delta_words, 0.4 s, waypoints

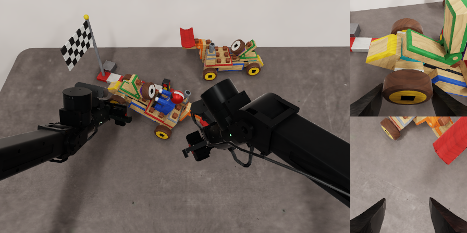R 78 558 320, -24 91 35, 89 6 46, 49. L -170 622 485, 32 51 79, 94 -6 -34, 51. Camera 714, 0 81 58, 100 0 0

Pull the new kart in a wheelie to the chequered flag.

R right 0 tipaway 0 close 1 L right 41 up 58 near 12 tipaway 1 ccw 1 close 12
